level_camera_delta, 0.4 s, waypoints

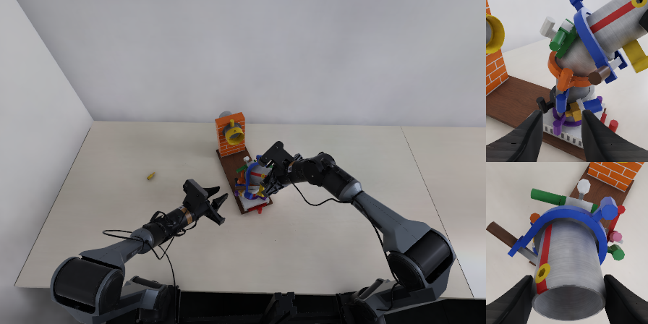R 81 707 433, -42 82 39, 66 -3 75, 56. L -73 758 404, 65 34 68, 72 0 -70, 30. Camera 929, 0 82 57, 100 0 0

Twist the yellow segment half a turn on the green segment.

R496501496483531526495 L500500500500500500501
